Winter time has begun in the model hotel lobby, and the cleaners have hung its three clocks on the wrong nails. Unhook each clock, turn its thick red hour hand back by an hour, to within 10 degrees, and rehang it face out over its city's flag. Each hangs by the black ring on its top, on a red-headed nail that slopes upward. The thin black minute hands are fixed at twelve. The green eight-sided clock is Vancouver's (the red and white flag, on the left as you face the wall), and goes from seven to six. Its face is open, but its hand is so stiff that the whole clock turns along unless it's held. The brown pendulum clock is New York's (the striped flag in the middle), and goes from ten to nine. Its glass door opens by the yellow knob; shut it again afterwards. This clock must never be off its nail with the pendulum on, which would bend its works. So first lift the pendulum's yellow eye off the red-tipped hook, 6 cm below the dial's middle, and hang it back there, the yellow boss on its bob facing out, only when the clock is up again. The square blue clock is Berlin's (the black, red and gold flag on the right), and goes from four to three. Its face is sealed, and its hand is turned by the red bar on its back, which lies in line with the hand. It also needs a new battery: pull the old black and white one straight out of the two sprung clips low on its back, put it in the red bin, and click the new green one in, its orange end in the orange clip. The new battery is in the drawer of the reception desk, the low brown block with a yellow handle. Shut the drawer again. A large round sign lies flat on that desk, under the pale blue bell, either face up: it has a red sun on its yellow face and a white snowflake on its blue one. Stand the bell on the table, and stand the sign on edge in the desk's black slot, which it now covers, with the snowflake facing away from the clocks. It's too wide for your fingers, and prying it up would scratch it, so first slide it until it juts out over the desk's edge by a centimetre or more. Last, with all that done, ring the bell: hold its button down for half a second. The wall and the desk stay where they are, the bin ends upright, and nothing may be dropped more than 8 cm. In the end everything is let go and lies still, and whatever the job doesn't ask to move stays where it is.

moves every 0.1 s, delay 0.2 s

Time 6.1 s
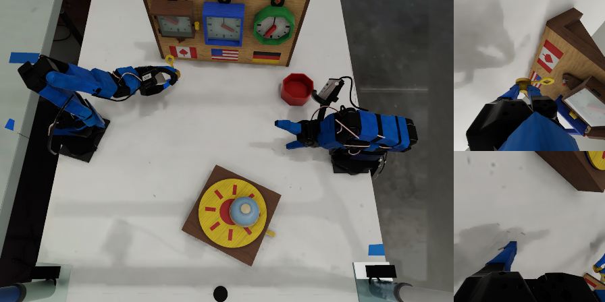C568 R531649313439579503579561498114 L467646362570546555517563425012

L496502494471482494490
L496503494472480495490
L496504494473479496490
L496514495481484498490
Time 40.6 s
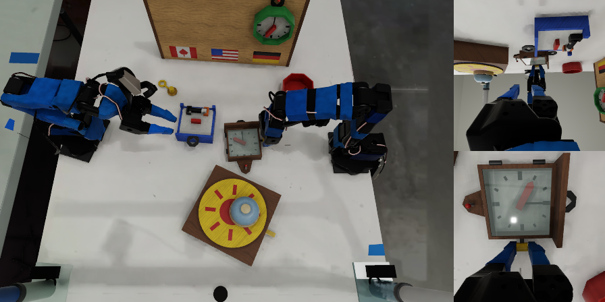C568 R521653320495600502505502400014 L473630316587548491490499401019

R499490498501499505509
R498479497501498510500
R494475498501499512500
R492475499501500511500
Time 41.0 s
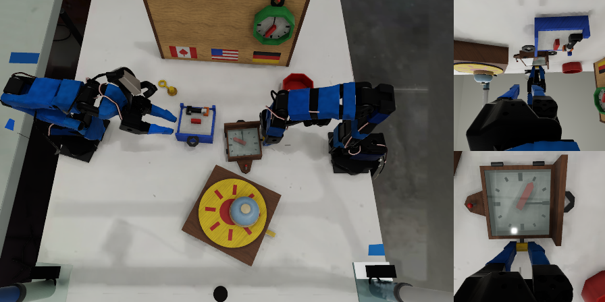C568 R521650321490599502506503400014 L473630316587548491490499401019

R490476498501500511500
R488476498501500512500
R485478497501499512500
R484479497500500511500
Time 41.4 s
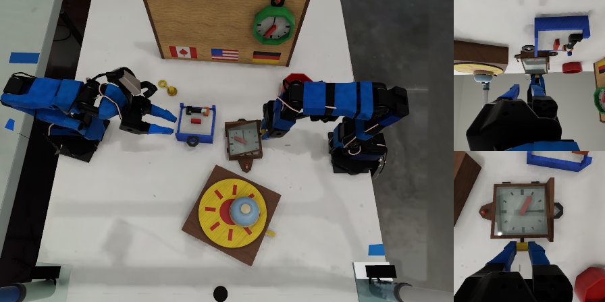C568 R519642321477597504505505400014 L473630316587548491490499401019

R480480497500500512500
R479482497500500513500
R478485496500500512500
R476487496499500512500
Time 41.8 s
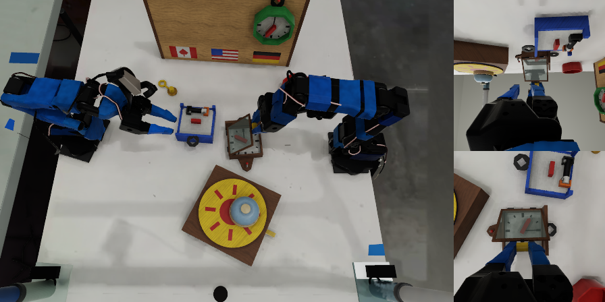C568 R512634321462592505504508400014 L473630316587548491490499401019

R475489496499501513500
R476492496499500512500
R485495496499500507500
R495497497
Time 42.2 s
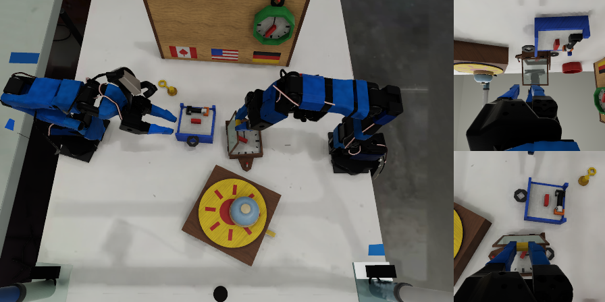C568 R503630320447585506502508400014 L473630316587548491490499401019

R498497497499500502514
R498497497500499502509
R498498497500500501505
R499498497
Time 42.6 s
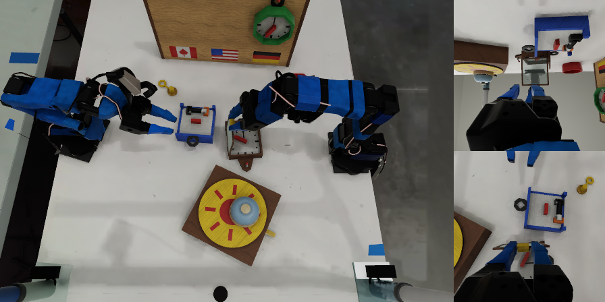C568 R501629320444583506502508400021 L473630316587548491490499401019

R499498498
hold
R501499497499500500500
R503498495
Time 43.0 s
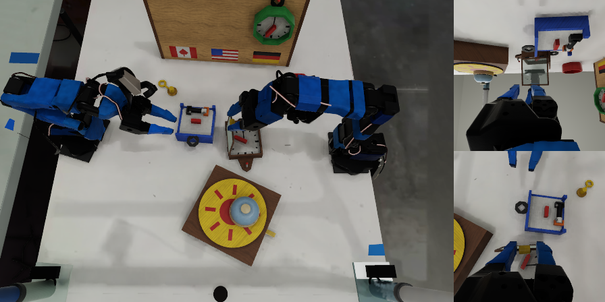C568 R500628320443582505502508400024 L473630316587548491490499401019

R507491496
R512485498
R507489499
R501496499
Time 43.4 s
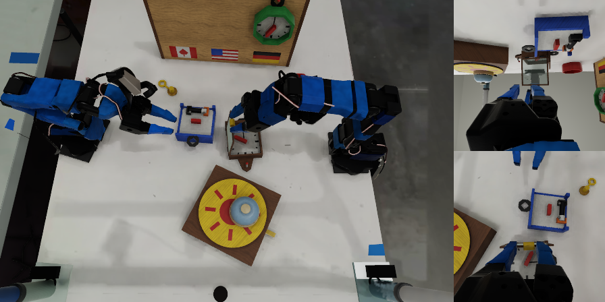C568 R502627318444583504502507400024 L473630316587548491490499401019

hold
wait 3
R508522505502499494500
R516545510503499488500
R518554510503499485500
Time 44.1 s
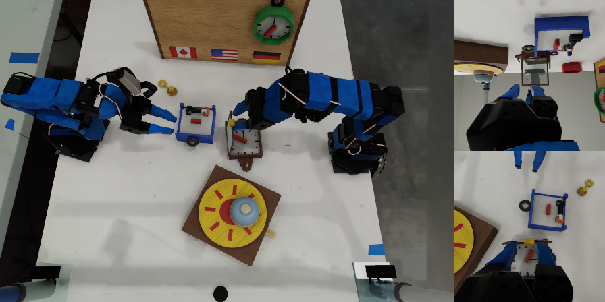C568 R504626318444582504502507400024 L473630316587548491490499401019

R516550509502499487500
R507540507501499492500
R500533505501500495500
R499517504
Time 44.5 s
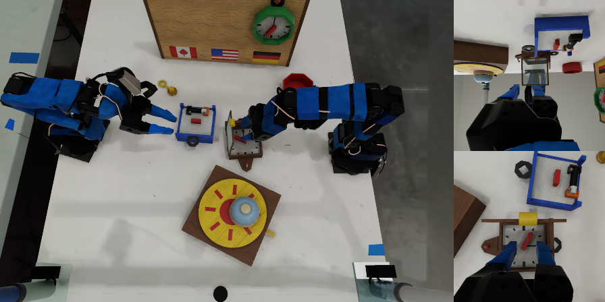C568 R508644320456590505506509401024 L473630316587548491490499401019

R502506503
R501501503
R501502503
R501501503
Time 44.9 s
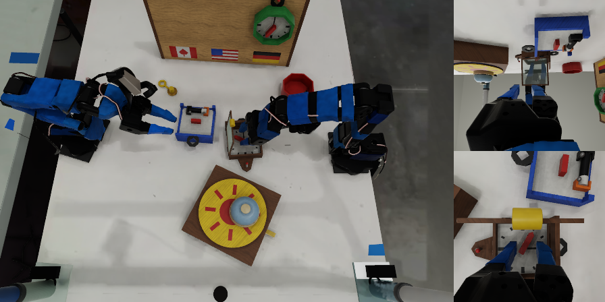C568 R508650320459591505506509401024 L473630316587548491490499401019

R502501503
R502502502
R501501501
hold
hold
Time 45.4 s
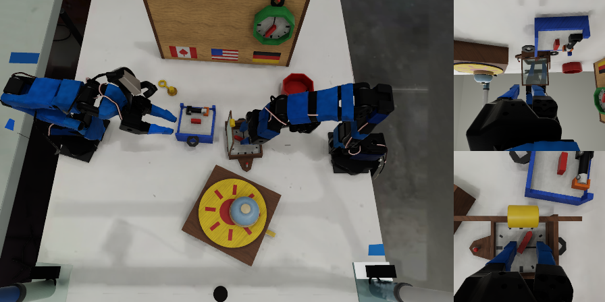C568 R508650321459591506506509401024 L473630316587548491490499401019

R497503499500499500500
R494506497
R494506500
R495504504500501502500
R496502502500501502477
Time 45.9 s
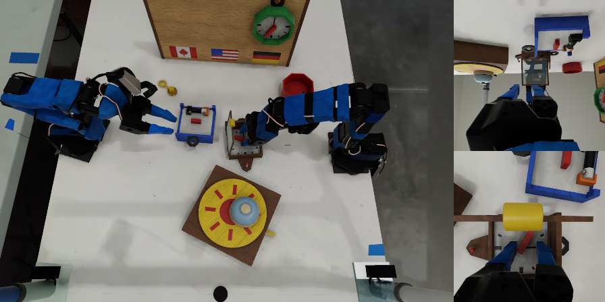C568 R508653321462592505507509401024 L473630316587548491490499401019

R498500501500500501477
R499500500500500500488
R499500500500500500493
R499500500500500500493
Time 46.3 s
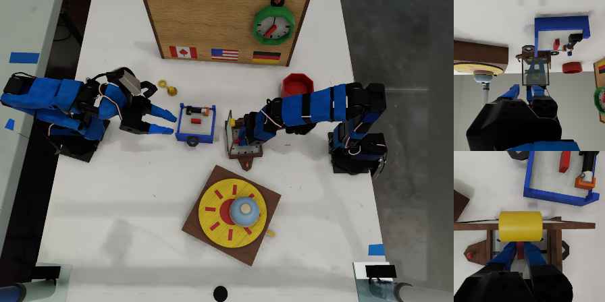C568 R507654322460591506506509401008 L473630316587548491490499401019

R499500500500500500493
hold
hold
hold
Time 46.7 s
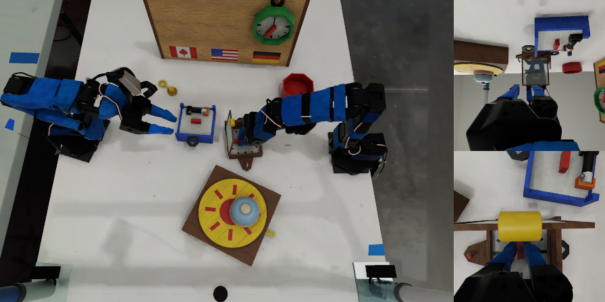C568 R507654322460591506506509401008 L473630316587548491490499401019

hold
R500500500500500500514
R500500500500500500510
R500500500500500500507
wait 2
